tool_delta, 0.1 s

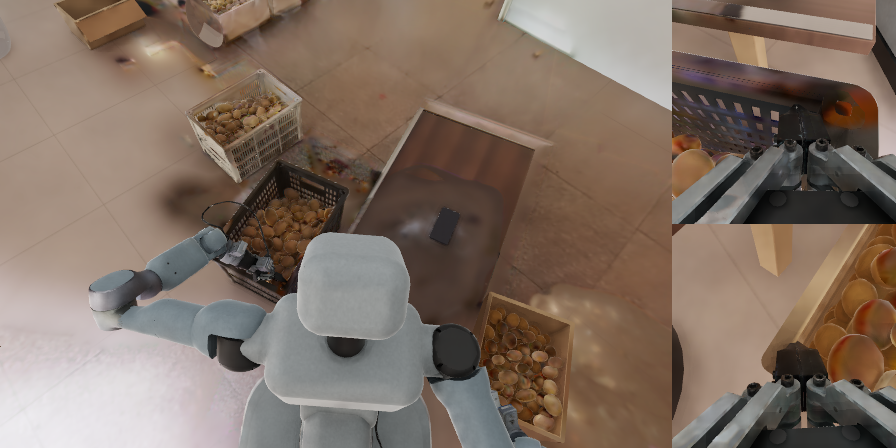R 463 1334 130, -12 81 57, 98 0 21, 0. L -162 1248 488, 75 63 -19, -25 -1 -97, 0. Camera 1520, 1 86 50, 100 -1 0

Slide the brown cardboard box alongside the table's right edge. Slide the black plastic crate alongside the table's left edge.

R516473507506504500500 L524509517497506503500
